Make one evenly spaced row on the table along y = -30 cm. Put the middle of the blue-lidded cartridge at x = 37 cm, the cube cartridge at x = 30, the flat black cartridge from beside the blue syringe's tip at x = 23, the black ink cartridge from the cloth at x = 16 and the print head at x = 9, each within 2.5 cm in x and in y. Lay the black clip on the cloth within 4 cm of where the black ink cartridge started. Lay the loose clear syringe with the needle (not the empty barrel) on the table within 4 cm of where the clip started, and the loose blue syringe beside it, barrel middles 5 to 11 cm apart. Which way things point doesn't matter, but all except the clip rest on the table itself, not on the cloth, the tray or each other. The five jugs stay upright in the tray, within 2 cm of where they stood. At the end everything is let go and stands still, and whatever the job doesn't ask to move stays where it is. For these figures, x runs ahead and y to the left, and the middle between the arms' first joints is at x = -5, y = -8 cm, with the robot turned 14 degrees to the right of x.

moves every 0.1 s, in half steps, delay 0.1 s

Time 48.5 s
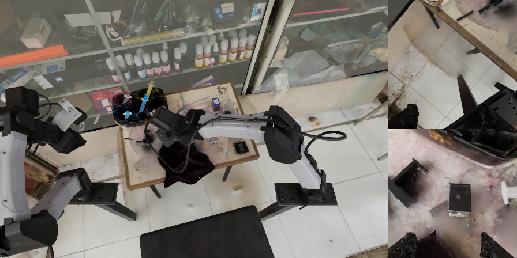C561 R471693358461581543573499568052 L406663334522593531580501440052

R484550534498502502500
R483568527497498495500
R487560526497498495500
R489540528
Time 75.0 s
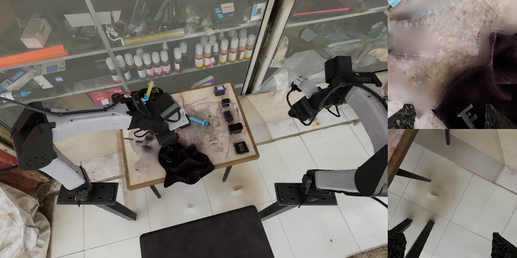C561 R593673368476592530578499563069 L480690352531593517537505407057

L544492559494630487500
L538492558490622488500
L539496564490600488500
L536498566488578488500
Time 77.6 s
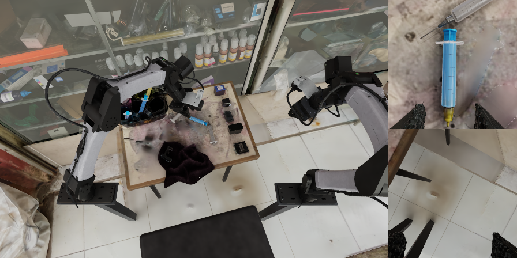C561 R593673368476592530578499563069 L497699380540590483459501409041

L538546493506498501500
L525534495506496501500
L515530495504496503500
L509528494
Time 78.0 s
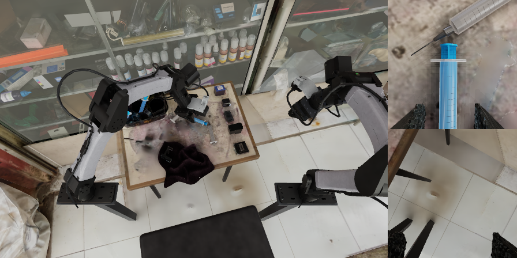C561 R593673368476592530578499563069 L501705378540590482458500409041

L506526491
L506524491
L506520491
L504520491
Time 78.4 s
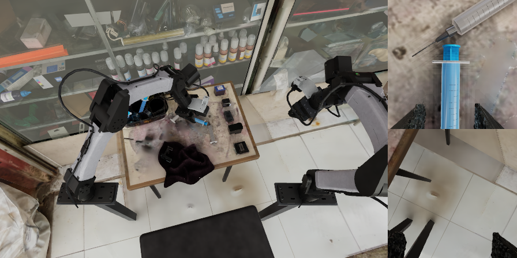C561 R593673368476592530578499563069 L501706379540590482459500409041

L504520491
L503516493
L502508498
L502504502
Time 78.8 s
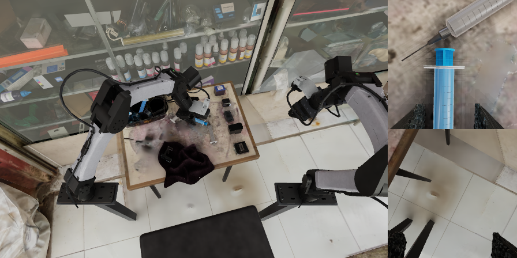C561 R593673368476592530578499563069 L502708377538591483459500409041

L497502504
hold
hold
hold
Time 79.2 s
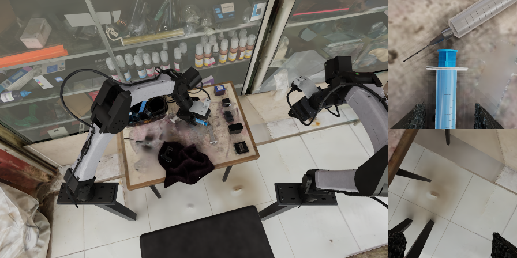C561 R593673368476592530578499563069 L502708377538591484460500409041

R500500500500500500471 L498500500500500500467
R500498500500500500471 L498500500500500500467
R500498500500500500484 L498500500500500500485
L496500497500500500495
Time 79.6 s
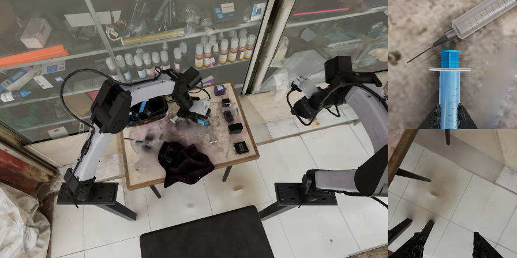C561 R593673368476592530578499563040 L503708378539591484460502409014

L496500497500500500495
L496500497500500502495
L485470485495500507490
L474442475490500510490
L479380482495500503490
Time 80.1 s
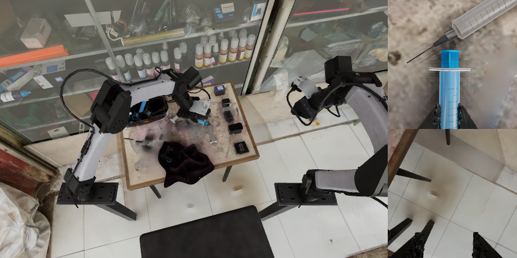C561 R593673368476592530578500563040 L502708377538591484460501409014

L489322492503498494490
R501494504502504498500 L484286497520496479490
R503492507504508499500 L467270492530494469490
R483488505510520502500 L423320457528494473490
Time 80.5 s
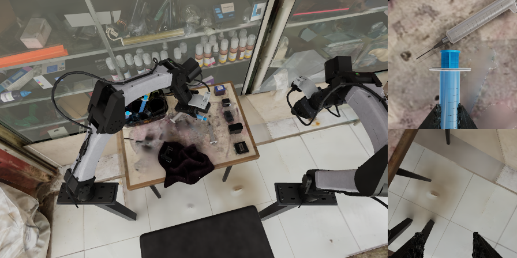C561 R593673368477593530578499563040 L500693376539591484460501408014

R463486503516532503500 L394382437522492478490
R420494495521544508500 L370452425512490488490
R389500493526552513500 L366484424507490493490
R369512494529560518500 L373490427508492491490
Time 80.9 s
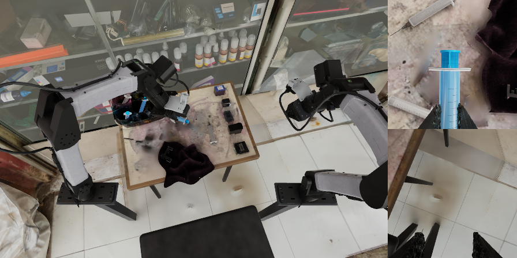C561 R584673365479592534584499555040 L481680361542590489463506407014

R366518497530566522500 L376486426510494492490
R363514495536568525500 L388498436512496490490
R361504492539568530500 L399516444512496490490
R354504485539562530500 L429556468510498492490
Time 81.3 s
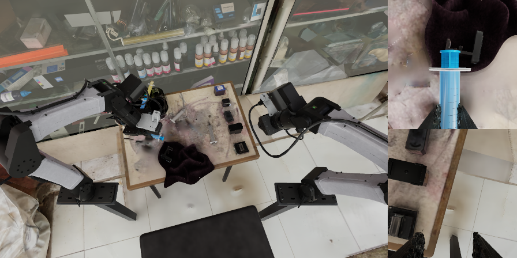C561 R563679357482589541590498543040 L460683347541591489469502405014

R353510479537558529500 L457584488510498492490
R349516482534546527500 L489582506510500492490
R339508488531536528500 L505568517512500490490
R357510514529526528500 L514546525512502490490
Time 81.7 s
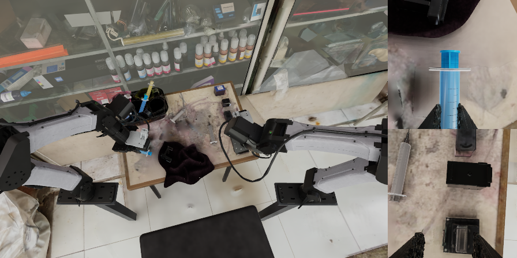C561 R537688347489584553596495527040 L447700338538592487473498404014

R383520529524518525500 L510534520510502490490
R436522539517514515500 L507520516507502493490
R466518538515510509500 L502514509505502495490
R480498531513508508500 L504502511505502495490
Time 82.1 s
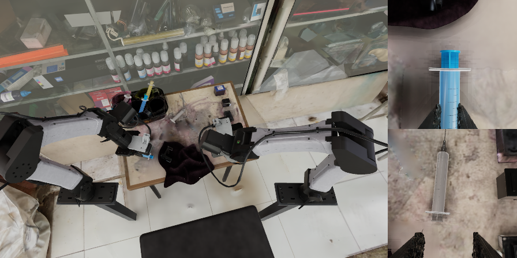C561 R523695348490581558598497522040 L447708338538591487473498404014

R483486527512508510500 L504496511505502495490
R484484521513506508500 L502496511505502495490
R484484519513506508500 L504496511505502495490
R484484519513506508500 L504496511505502495490
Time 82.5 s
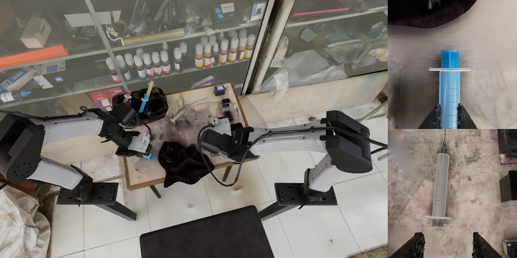C561 R523696349490580559598497521040 L447708338539591487473497404014

R484484519513504508500 L502496509505502495490
R485484515511504508500 L502496509505502497490
R490488510507504505500 L501496504
R495494505 L502496502
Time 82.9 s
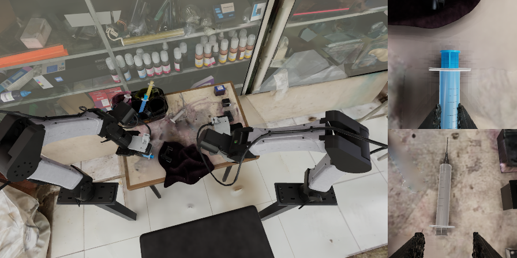C561 R521695351489578562598499519040 L447708339540591488473499404014

L500496502
L500496502
R501502496
R501504496 L502496500
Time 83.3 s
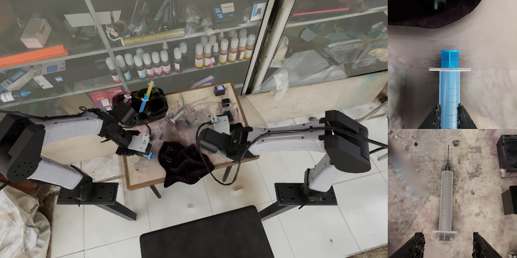C561 R521694351489576564598500518040 L447708339540591488472500404014

R502502498 L502496500
R502502498 L502496502
L502496502
L502496502
L504496503
L504496503
L504496503
L502496502
L502496502
L502498502
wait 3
L502500500500500500527
L502500500500500500527
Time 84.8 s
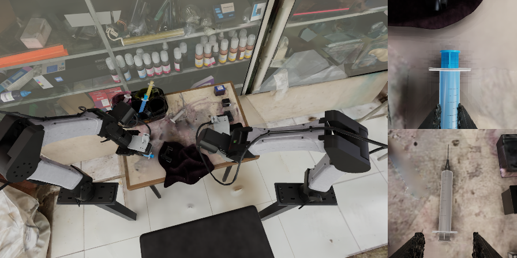C561 R521694351489576564598500518040 L448708340540591489472501404017

L502500500500500500520
hold
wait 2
R485518517499498504500 L490464488495496503500
R467536535500498508500 L480428474491490506500
